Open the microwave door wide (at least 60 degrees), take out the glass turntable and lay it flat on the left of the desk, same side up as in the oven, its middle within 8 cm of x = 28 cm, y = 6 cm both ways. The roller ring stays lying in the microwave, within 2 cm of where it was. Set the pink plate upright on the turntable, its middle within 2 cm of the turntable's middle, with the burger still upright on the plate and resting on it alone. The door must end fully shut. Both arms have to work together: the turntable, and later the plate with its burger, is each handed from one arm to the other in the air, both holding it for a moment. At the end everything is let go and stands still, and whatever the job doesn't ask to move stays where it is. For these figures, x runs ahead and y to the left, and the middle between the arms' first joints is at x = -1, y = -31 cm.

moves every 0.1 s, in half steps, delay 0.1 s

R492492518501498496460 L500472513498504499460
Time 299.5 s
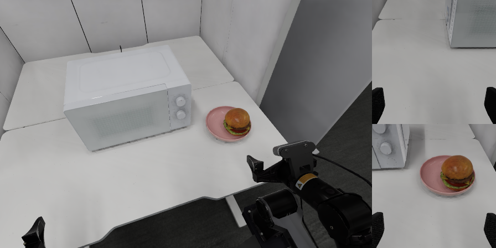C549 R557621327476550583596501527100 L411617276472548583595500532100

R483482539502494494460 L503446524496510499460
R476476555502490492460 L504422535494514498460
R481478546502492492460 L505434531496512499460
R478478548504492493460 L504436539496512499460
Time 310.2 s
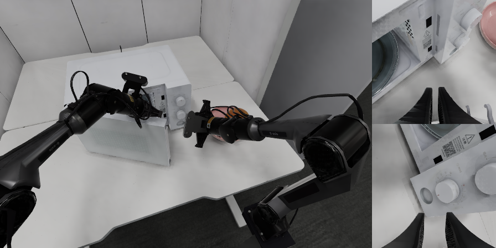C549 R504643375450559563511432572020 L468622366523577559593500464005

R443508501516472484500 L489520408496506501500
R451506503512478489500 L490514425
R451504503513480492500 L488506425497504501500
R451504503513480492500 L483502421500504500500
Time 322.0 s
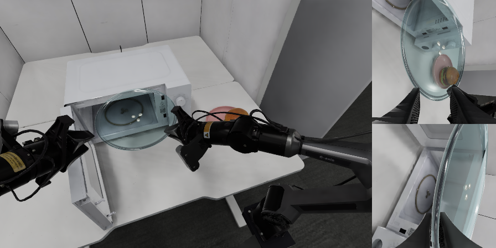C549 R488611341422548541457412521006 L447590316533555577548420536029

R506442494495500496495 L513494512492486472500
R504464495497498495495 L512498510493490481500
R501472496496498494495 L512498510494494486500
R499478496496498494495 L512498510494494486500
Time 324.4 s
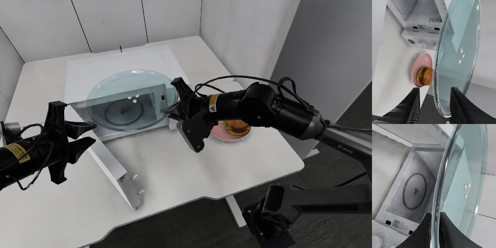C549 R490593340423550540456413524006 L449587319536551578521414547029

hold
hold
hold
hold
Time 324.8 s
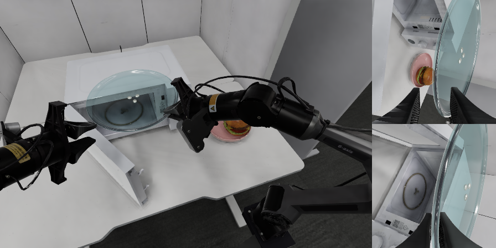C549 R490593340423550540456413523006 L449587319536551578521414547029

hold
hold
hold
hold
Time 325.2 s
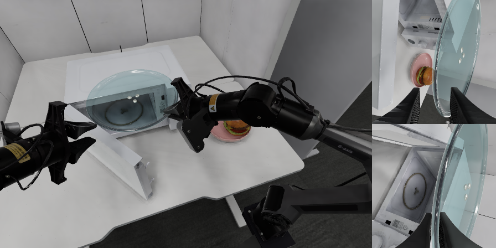C549 R490593340423550540456413523006 L449587319536551578521414547029

hold
hold
hold
hold
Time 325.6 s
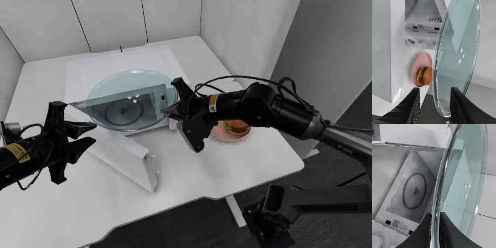C549 R490593340423550540456413523006 L449587319536551578521414547029

hold
hold
hold
hold
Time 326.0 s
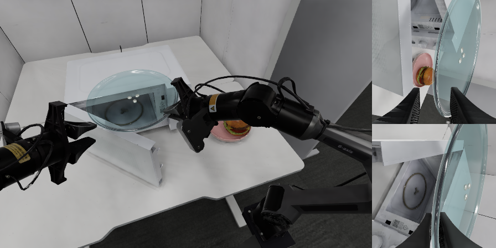C549 R490593340423550540456413523006 L449588319536551578521414547029

hold
hold
hold
hold
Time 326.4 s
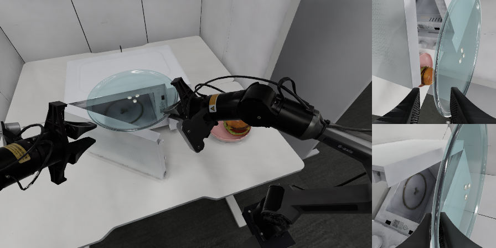C549 R490593340423550540456413523006 L449588319536551578521414547029

hold
hold
hold
hold
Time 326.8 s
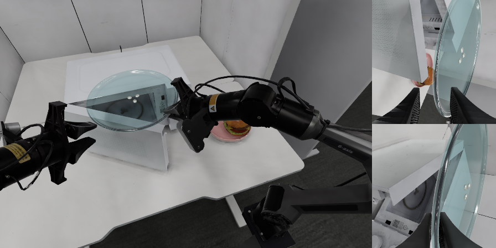C549 R490593340423550540456413523006 L449588319536551578521414547029

hold
hold
L508512515
L516520528
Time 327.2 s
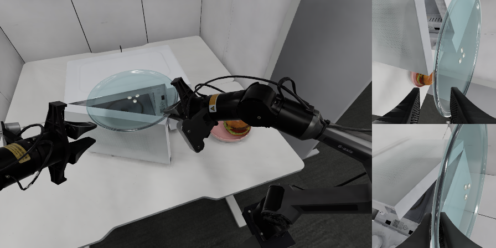C549 R490593340423550540456413523006 L450588319536551578521414547029

L518524535
L516522536
L511520531
L508516528
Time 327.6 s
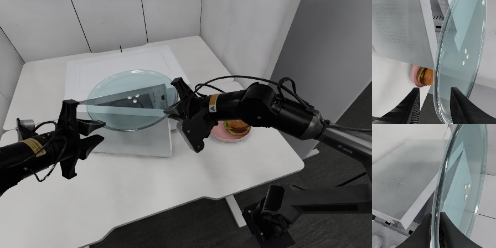C549 R490593340423550540456413523006 L453591324537552577521415548029

L505516523
L505512518
L505512518
L505512518
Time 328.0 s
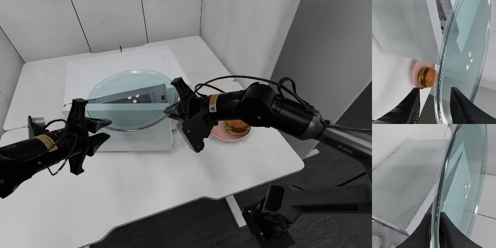C549 R490593340423550540456413523006 L454594327537553577521415548029

L505512518
L502510513502500501471
L501508509502500501471
L498506506502500501485
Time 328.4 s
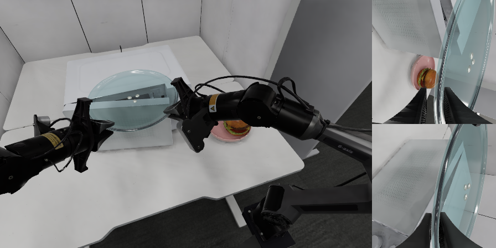C549 R490594340423550540456414523006 L455594329537552577521415548006

L499508504499500502495
L499508504499500502495
L499508504499500502495
L499508504
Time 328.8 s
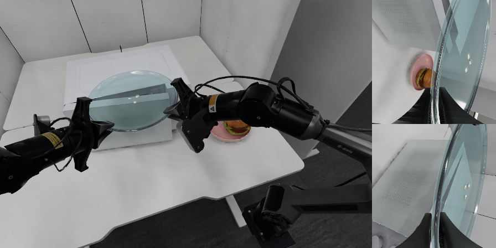C549 R490594340423550540456414524006 L455594329537552577521415548006

L499508504
L497508501
L497506501
L497504501
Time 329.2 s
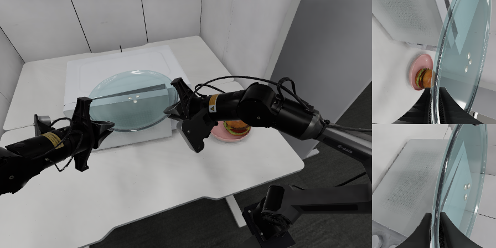C549 R490594340423550540455414523006 L455594329537552577521414547006

L498504499
hold
hold
hold
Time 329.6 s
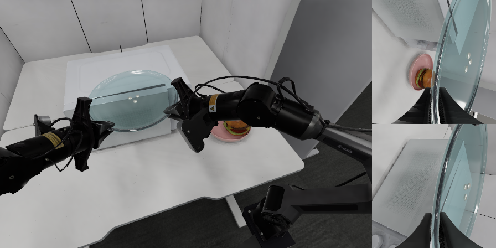C549 R490594340423550540455414523006 L455594329537551577521414547006

hold
hold
hold
hold
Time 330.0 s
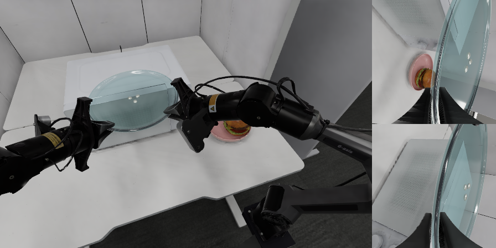C549 R490594340423550540455414523006 L455594329537551577521414547006

hold
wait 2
R500502500500500500537 L500492500504500501495
R500506500500500500537 L500482500507500498495
R523516488496500492526 L499462502512500495495
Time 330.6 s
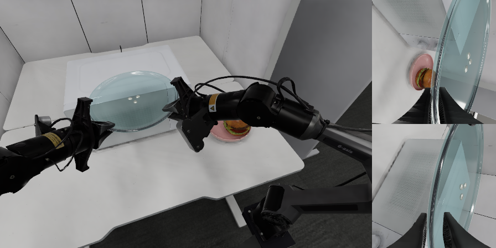C549 R489592341422547541458412521036 L455596329537553576520415549006

R548532475490500484506 L499434502521500494495
R553536477487502481484 L470436509522494497495
R551544485486504479484 L438440518522486497495
R545564491479508472492 L418430526524478491495
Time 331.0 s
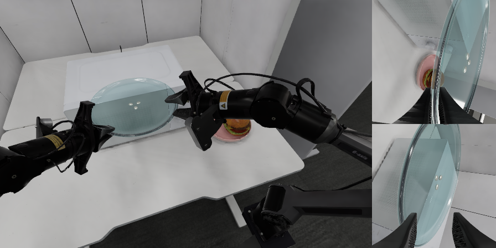C549 R494584339419541543464409518027 L451601328533559573526420553006

R536582493479506468500 L441408525531480483495
R528596503475510467500 L442394523536478480495
R524604516473514466500 L433394520537476482495
R522614524471518466500 L418396520537474482495
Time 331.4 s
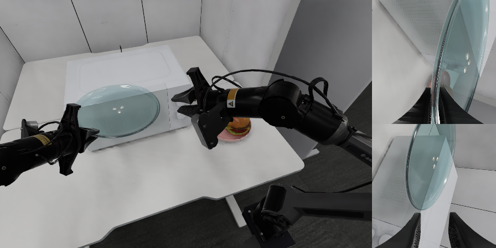C549 R497584340421542545464409523027 L440603331526562574521421558006

R520612517474514464500 L436396515536478484495
R522618517472514464500 L436396511538478487495
R522626522470516463500 L427398504537474489495
R523634526468518462500 L413400502537470491495
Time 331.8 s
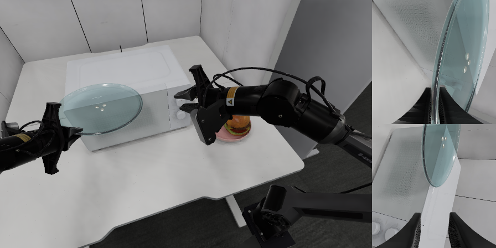C549 R498587344425545548466411529027 L428603331520561576515421559006

R522626517470514463500 L432398503537474491495
R524624518470514463500 L431400499536474493495
R526624519470516463500 L426402495536472493495
R529628522469520465500 L413404489535468495495
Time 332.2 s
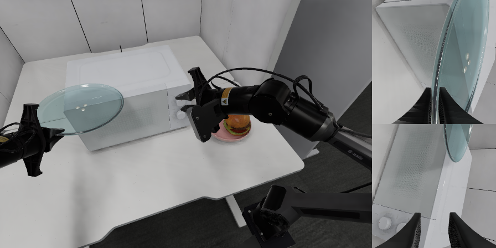C549 R498592348430550551465414536027 L417603330512561578509421561006

R529622515471516466500 L430404495537472497495
R531622514471516466500 L432406489536472499495
R532624517469518465500 L428408481536472499495
R536624518467520466500 L418410474534468500495
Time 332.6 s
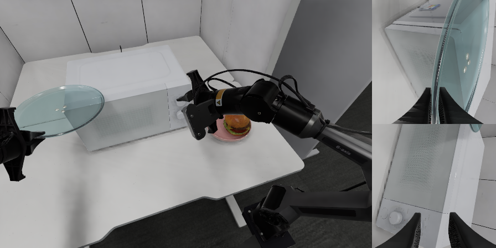C549 R499598352435555553465417544027 L405603327504561579502420561006

R534618511471516467500 L434410483533472502495
R537620510471516467500 L436410477532470504495
R540622513469518467500 L433414468532468504495
R543626516467522466500 L425416459530466503495
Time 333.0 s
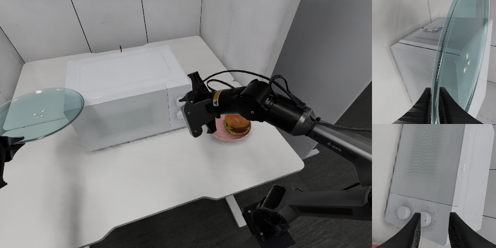C549 R500602356440559555467420550027 L395603321495560580494420560006

R550630516465524466500 L423422452530466505495
R552632515465524466500 L428428450529466507495
R551628512466522468500 L443432456527472509495
R554626509466522468500 L448448458525476508495
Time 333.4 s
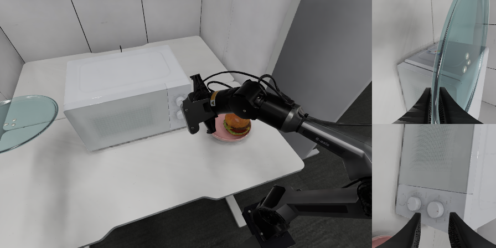C549 R503609361448564556471425559027 L383604312484559579485420558006

R556626508466524468500 L450462461524480510495
R558624504466524468500 L453468464522482509495
R558624502466524468500 L458482474522488511495
R561622501465522470500 L463496484520494511495
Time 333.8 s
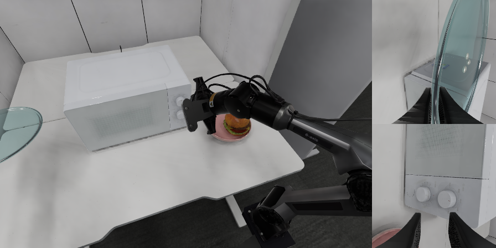C549 R506615366455568557475429566027 L376609304480559578482419556006

R563622499464524469500 L466510489518500508495
R557610491467518471500 L473496498517498507495
R557610487467518471500 L478500503515502507495
R561612488467520471500 L479508506515506507495
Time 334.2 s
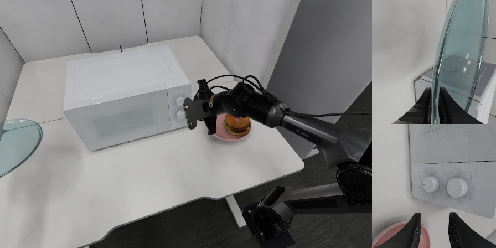C549 R509620369461572557480432571027 L374619301483559579485419557006

R566616490465524470500 L479524506515510507495
R562608484467520473500 L481508507515506505495
R564606483467520473500 L484510505515508505495
R566608483465520472500 L482516503513508504495
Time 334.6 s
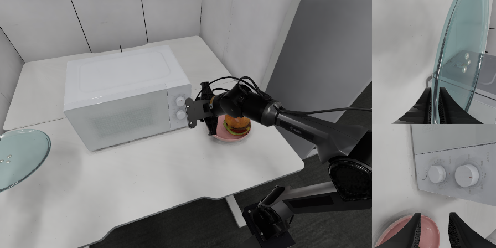C549 R512625372467575557485436575027 L373630299490560579490420559006

R571614483465522472500 L484530499513512504495
R564606476467518473500 L485512501514508502495
R567604475467520473500 L485514500514508502495
R569606476465522472500 L486520498512510502495
